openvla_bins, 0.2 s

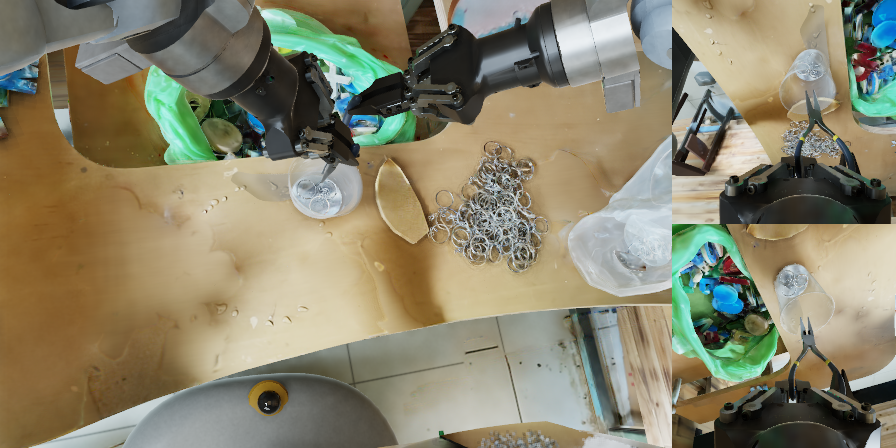R 21 -114 617, -87 19 46, -4 90 -44, 7. L 15 -62 599, 50 32 81, 8 -94 32, 8. Camera 720, 26 -25 -93

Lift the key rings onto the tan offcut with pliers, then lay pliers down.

127 131 133 131 131 135 0 126 131 134 130 132 134 0
